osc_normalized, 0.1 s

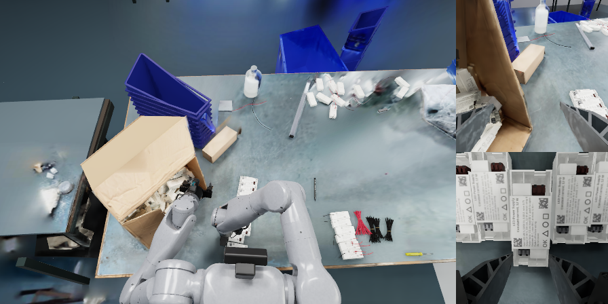R 275 70 35, 0 0 -100, -99 15 0, 37. L 459 191 210, 82 -13 -56, -16 -99 -1, 78. Camera -85 33 1358, 53 3 -85, 5 -100 -1

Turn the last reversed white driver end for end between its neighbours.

[0.002, -0.001, -0.011, -0.003, -0.003, 0.004, 0.39, 0.000, 0.000, 0.000, 0.000, 0.000, 0.000, -1.00]
